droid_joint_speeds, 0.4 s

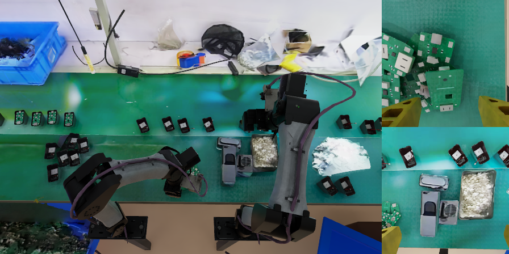R joints -12 76 97 -84 -7 -11, 270 -269 312, 46 2 -89, 2 -100 -2, 94. L joints -54 90 49 -43 1 47, 156 15 33, 5 -8 -100, -98 18 -6, 53. Camera -139 -31 918, 54 0 -84, 1 -100 1

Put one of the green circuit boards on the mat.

[0.00, 0.00, 0.00, 0.00, 0.00, 0.00, 0.00, 0.00, 0.03, -0.04, 0.07, 0.01, 0.01, 0.55]
